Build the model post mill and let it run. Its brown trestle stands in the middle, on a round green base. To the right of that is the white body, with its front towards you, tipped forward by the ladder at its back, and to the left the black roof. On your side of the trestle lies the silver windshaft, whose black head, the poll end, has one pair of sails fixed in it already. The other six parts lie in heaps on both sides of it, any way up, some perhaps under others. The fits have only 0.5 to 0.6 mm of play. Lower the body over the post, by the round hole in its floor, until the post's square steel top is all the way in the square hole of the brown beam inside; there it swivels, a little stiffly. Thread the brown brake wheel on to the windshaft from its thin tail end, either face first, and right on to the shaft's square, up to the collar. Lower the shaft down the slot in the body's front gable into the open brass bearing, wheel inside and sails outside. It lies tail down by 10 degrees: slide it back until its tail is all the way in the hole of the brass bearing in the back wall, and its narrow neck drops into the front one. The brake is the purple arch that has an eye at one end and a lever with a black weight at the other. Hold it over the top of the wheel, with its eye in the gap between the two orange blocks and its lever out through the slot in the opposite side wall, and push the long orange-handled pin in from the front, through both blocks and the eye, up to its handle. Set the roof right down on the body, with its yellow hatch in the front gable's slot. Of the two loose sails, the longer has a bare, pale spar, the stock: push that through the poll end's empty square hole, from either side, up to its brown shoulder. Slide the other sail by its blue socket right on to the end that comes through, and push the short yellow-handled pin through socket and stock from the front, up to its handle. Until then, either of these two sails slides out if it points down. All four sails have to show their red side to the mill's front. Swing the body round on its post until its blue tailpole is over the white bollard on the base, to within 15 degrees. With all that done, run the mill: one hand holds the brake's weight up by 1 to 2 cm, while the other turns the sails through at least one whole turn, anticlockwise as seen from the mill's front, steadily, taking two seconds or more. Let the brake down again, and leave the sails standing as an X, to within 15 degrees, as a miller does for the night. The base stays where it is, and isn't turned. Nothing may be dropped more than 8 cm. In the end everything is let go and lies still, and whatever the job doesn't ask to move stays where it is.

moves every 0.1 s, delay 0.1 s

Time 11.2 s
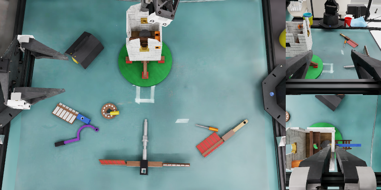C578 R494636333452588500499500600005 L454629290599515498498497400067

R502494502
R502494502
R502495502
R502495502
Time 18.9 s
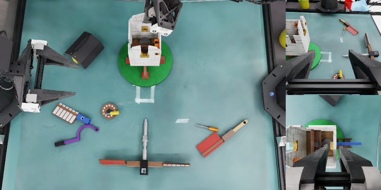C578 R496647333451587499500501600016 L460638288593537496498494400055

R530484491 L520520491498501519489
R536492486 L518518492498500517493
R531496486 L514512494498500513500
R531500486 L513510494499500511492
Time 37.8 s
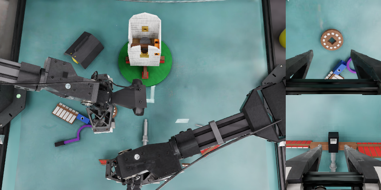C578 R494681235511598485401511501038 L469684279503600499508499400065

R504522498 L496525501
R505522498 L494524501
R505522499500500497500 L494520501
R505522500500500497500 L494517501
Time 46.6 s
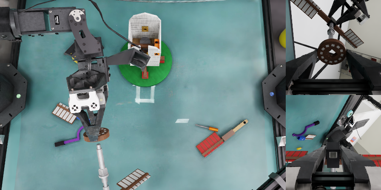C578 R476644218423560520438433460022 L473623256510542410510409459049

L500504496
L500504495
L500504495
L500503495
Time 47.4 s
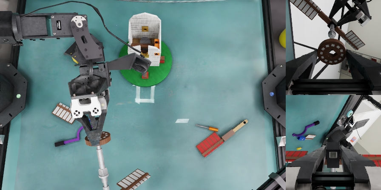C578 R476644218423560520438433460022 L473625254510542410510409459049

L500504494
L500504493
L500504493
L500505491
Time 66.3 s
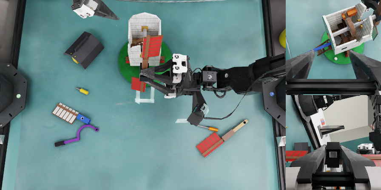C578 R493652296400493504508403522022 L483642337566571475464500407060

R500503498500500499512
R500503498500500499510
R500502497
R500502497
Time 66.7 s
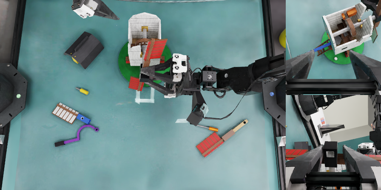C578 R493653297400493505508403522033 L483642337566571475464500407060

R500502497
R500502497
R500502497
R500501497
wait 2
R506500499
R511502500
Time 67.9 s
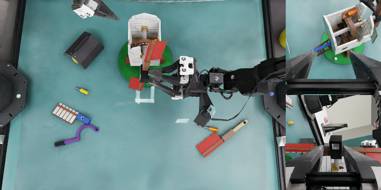C578 R499656296400497504503403523033 L483642337566571475464500407060

R507505494495498494500
R506506492494498493500
R507508491494498492500
R507509489494498491500
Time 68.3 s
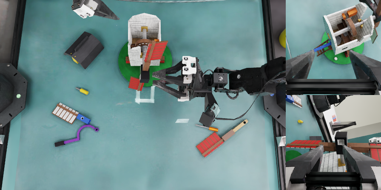C578 R502660295400507504494405529033 L483642337566571475464500407060

R509511487492498489500
R512514485491498487500
R515516483490498485500
R517518481489498483500
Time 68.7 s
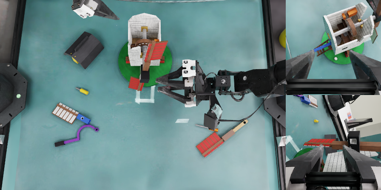C578 R505665291403523501479410539033 L483642337566571475464500407060

R520519480488499482500
R521518480489499482500
R523518481489500482500
R525518481489500482500
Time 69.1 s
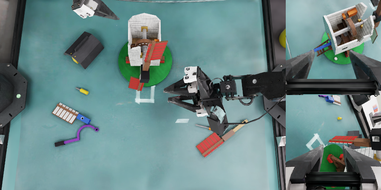C578 R512672286411545497460424551033 L483642337566571475464500407060

R526517480490501482500
R527516480491501481500
R528514480491502481500
R529513481491503481500
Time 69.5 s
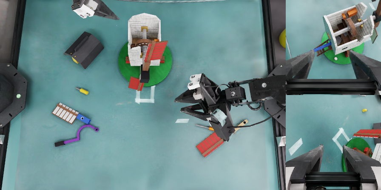C578 R522678280423563492447442562033 L483642337566571475464500407060

R531511480491504481500
R533511480491504481500
R535509479492505481500
R536508479493505480500
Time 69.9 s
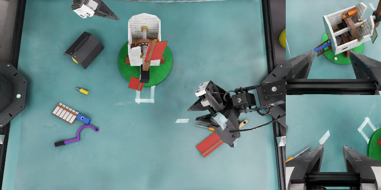C578 R533682273439578488441465572033 L483642337566571475464500407060

R537506480496503480500
R536503480496503481500
R522499485497502489500
R518497487498502491500
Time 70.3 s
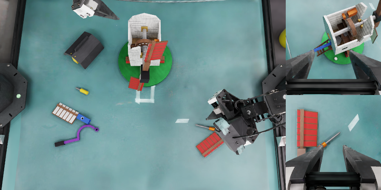C578 R546684267458590486438483577033 L483642337566571475464500407060

R517496488498502491500
R518496487498502490500
R514496489498502492500
R511496490499501494500
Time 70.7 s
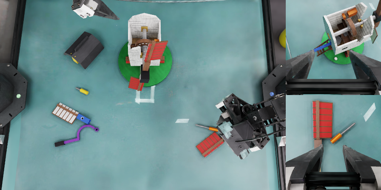C578 R553684264469594486440492580033 L483642337566571475464500407060

R508496492499500496500
R507495493499500497500
R505496494499500497500
R505496494500500497500
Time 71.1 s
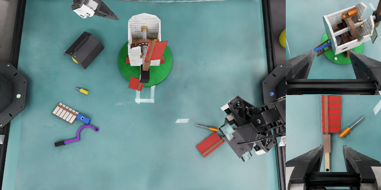C578 R557684263474595485442497581033 L483642337566571475464500407060

R505496494500500497500
R504496493500500497500
R501496495
R498496496
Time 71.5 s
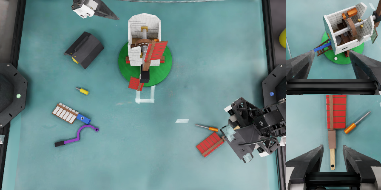C578 R559684262478596486443499582033 L483642337566571475464500407060

R497497496
R497497497
R497497497
R496497497
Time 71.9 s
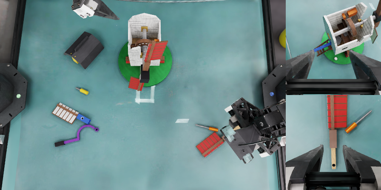C578 R559683262478596485443500582033 L483642337566571475464500407060

R497498498
R499499498
hold
hold
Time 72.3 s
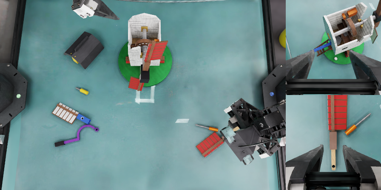C578 R559683261477596485442499582033 L483642337566571475464500407060

hold
hold
R499507500
R497515500500499499500
R497520499
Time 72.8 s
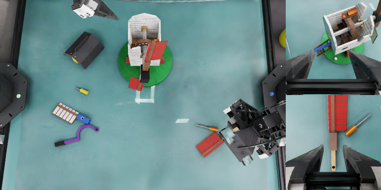C578 R558684261478596485442499581033 L483642337566571475464500407060

R499521500500500498500
R501519500
R502515502501500498500
R503513502501500498495
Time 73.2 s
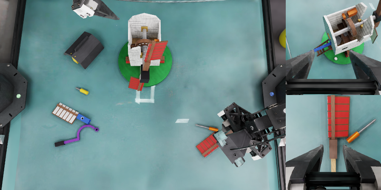C578 R556690260479597485442500581033 L483642337566571475464500407060

R502512502500499498495
R502511502
R502511502
R503511503
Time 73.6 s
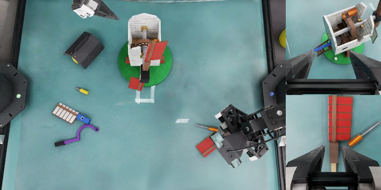C578 R556693259480597484441501580029 L483642337566571475464500407060

R503509503
R504506504
R504504504
R504504504
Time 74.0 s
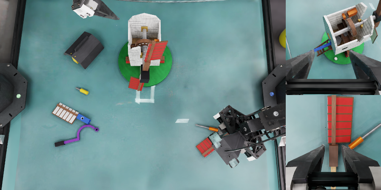C578 R556695259480597484441501581029 L483642337566571475464500407060

R504503504
R505503504
R504502503
R501501502
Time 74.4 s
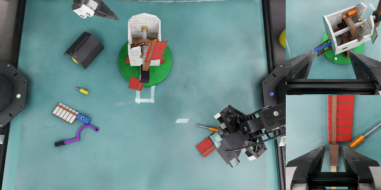C578 R557696259481597485441501580029 L483642337566571475464500407060

hold
hold
hold
hold
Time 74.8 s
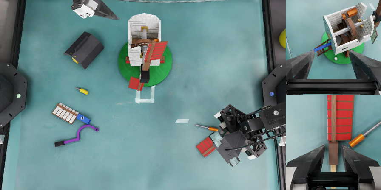C578 R557696260481597485441501581029 L483642337566571475464500407060

R500499500500500499472
R500500500500500499472
R499499500500500500485
R499499499500500500485
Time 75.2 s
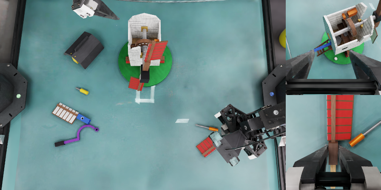C578 R557696260481597485441501581016 L483642337566571475464500407060

R499500499500500500485
R499491499
R499482499
R498475499
R497472499
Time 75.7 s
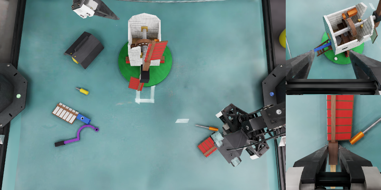C578 R558691260482597485440502580015 L483642337566571475464500407060

R497482500
R497490499
R497496499
R497497499
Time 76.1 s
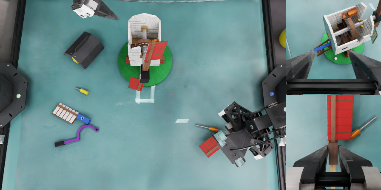C578 R558688260482597485440502580016 L483642337566571475464500407060

R496497498
R496497498
R498498499
hold
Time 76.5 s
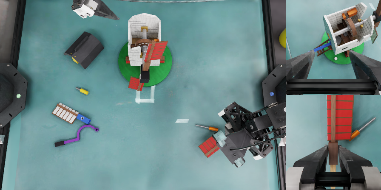C578 R557687260482597485441501581016 L483642337566571475464500407060

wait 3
R489498497500504500490
R479498494500507500490
R469498492500510500490
R463499491500512499490
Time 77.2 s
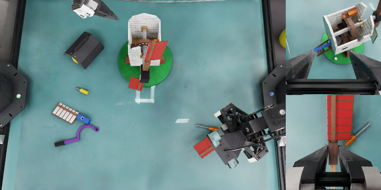C578 R551686258480597486447502585015 L483642337566571475464500407060

R461499491500513500490
R461501491500513500490
R460502491500513500490
R460503492500513500490
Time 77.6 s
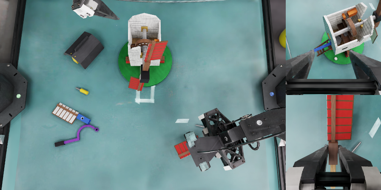C578 R537686254478597489463502593015 L483642337566571475464500407060

R459504492500513501490
R461505493500513501490
R465505494500511501490
R475504496500508501490
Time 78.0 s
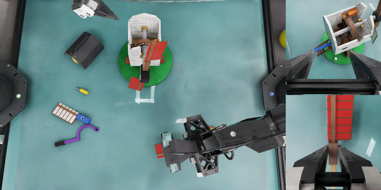C578 R523688251477597492479503598016 L483642337566571475464500407060

R480505497500506501490
R483507498500505501490
R485508499500505501490
R487506499500504502490
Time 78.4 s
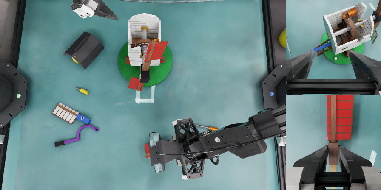C578 R517691250476597494487503599016 L483642337566571475464500407060

R489504499500503502490
R493504499
R496505499
R497506499
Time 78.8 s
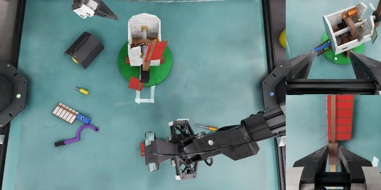C578 R515693250475597495490502599016 L483642337566571475464500407060

R499507499
R499505499
hold
hold
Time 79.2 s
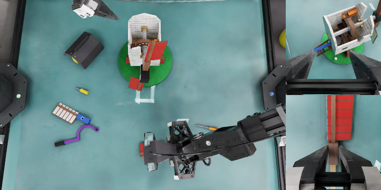C578 R514695250474597495490502599016 L483642337566571475464500407060

hold
hold
hold
R502499500
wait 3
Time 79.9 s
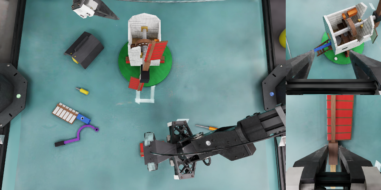C578 R515695250474597495490502599016 L483642337566571475464500407060

hold
hold
hold
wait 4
R501500500500499499514
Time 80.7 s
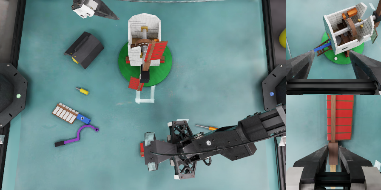C578 R515695250474596495490502599016 L483642337566571475464500407060

R500500500500499499512
R500500500500500500510
hold
hold
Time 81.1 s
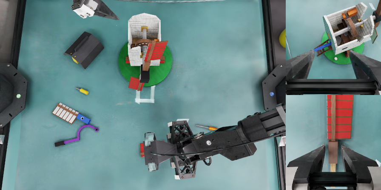C578 R515695250474597495489502599027 L483642337566571475464500407060

hold
R501493500 L499500489498499503500
R502486500 L498500477497499506500
R504479502 L495501465496498509492
R506477503500501499500 L493500457496497510492
R508478503 L491501458497497511500
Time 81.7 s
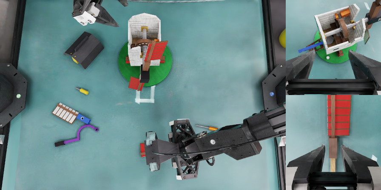C578 R516689250474597495490502599027 L482643328559576473469491405053

R514484508500504496500 L489502459498496511494
R521491513500506493500 L486503459498495511494
R524495517500508492500 L485504460499495511500
R529499520500510490500 L484506461499494511494
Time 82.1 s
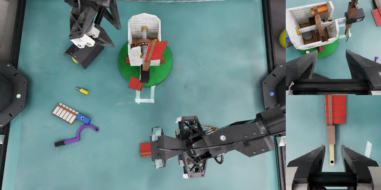C578 R522684253480598496495503600027 L478644314550583474477484404048

R532501521500511489500 L483508461500494511494
R533502520501510489500 L483508464500494510500
R534502519501511489500 L481511465501494510494
R537503519500511488500 L480514465502493510494
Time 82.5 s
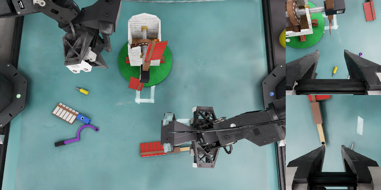C578 R533683259491600498507503600027 L473646301541588477489480403040

R535503517500510489500 L481514468502493509500
R531503515500509490500 L480516469503494509493
R528503512501508490500 L479520472504493509494
R526503511501507491500 L479521473504494509500
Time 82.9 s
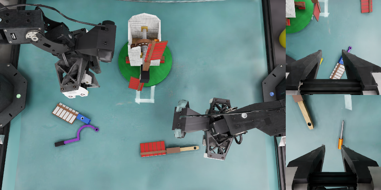C578 R544682264502600498518502598027 L466651290533593482503480402031

R517503508501505494500 L479523473504494508494
R509503505500503496500 L478525474505494508494
R504504503500502497500 L479525475506495507500
R503504503 L478526476507495506500
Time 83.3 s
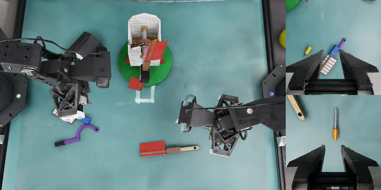C578 R548682265505600498522501598027 L460658281525596488513484402026

R503505503 L478526476507496504500
R503504503 L478525477507496504500
R502504502 L478525477506497502500
R501503501 L476526477506498500500
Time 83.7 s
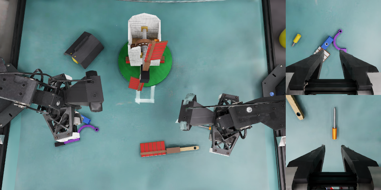C578 R548682266506600498523501597027 L452666271521598496523492403026

R501503500 L477527478506499500500
L476526479506501499500
L477526482505501499500
L479523485505502499500
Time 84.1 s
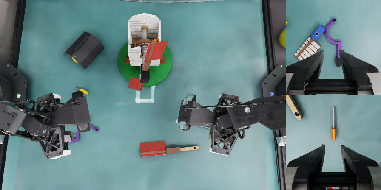C578 R548683266507600498523500597027 L445673263522598501526495404026

L482521489504502500500
L488514494503502500500
L489513497503502500500
L489513498503502500500
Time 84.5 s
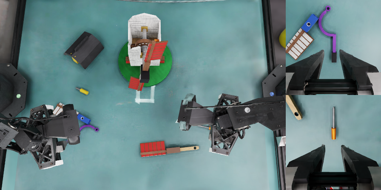C578 R548683266507600498523500597027 L440678258524597502526496404026

L489513498503502500500
L490512498503502501500
L491511499503502501500
L491510500503502500500
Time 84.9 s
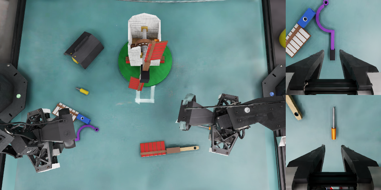C578 R548683266507600498523500597027 L437680256524597503526496403026

L492510500503502500500
L491510499503503500500
L493509501503503501500
L495507502503502501500
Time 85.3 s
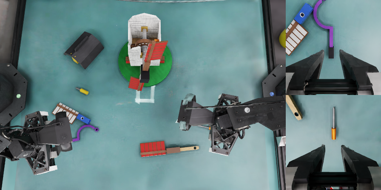C578 R548683266507600498523500597027 L436682255525597503525496403026

L497506504
L497506504
L497505503
L497505504
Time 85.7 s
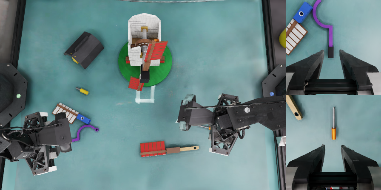C578 R548683266507600498523500597027 L435682255525597503525497403026

L498504503
L499503502
L499502501
hold
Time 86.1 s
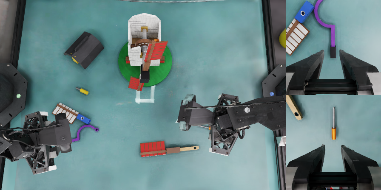C578 R548683266507600498523500597027 L435683256524597505524499403026

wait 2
R500506500 L502506500
R501513499500499500500 L503513501
R502519500 L504517501
R503520500 L504518502
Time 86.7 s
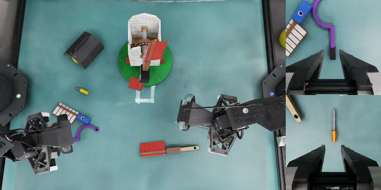C578 R548687266507600498523501597027 L435687255524597505523499403026

R503518500 L504516502
R504514500 L504512503
R503511499501499500495 L504509503500499500494
R503510499501499499495 L503509503500499501494
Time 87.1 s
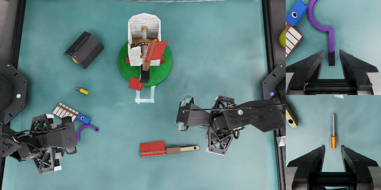C578 R548691266506600498524501597025 L436691255524597504522499403023

R504510499 L503509503
R504510499 L503508503
R504510499 L503508503
R504508499 L502506503
